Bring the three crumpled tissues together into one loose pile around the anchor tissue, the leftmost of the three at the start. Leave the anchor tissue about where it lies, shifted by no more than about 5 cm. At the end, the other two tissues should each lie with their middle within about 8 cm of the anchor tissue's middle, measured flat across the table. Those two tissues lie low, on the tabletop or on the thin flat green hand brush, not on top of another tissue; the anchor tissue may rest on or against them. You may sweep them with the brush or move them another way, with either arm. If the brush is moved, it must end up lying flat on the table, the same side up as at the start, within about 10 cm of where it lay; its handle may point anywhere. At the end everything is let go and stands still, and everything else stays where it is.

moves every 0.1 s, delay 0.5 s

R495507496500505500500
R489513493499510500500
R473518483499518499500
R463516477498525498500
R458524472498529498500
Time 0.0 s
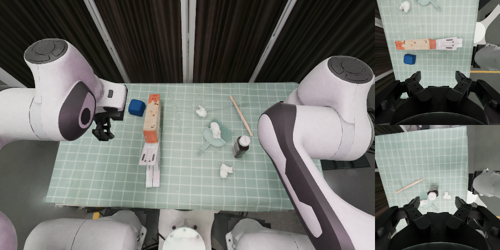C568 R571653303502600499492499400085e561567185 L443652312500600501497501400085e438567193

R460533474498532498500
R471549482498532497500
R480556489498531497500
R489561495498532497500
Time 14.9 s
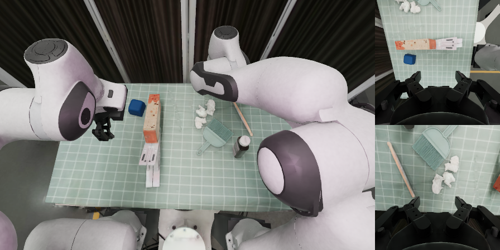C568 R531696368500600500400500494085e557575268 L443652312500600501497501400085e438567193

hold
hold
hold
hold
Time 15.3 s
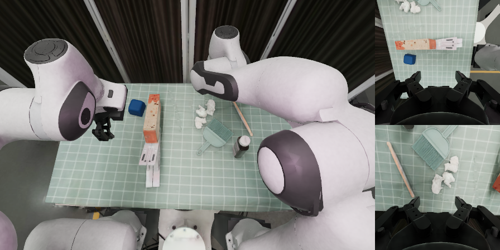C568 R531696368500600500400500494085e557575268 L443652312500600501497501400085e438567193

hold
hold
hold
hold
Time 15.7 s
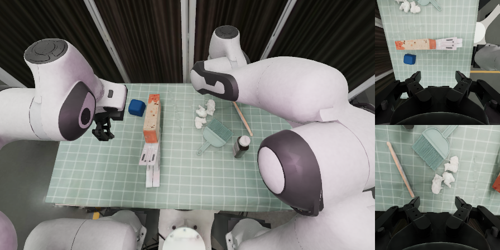C568 R531696368500600500400500494085e557575268 L443652312500600501497501400085e438567193

hold
hold
hold
hold
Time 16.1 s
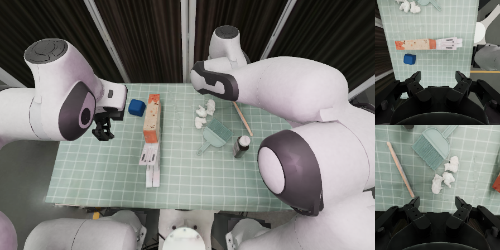C568 R531696368500600500400500494085e557575268 L443652312500600501497501400085e438567193

hold
hold
hold
hold
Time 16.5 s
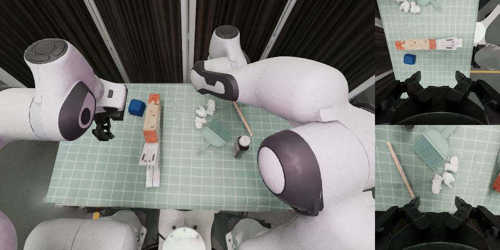C568 R531696368500600500400500494085e557575268 L443652312500600501497501400085e438567193

done
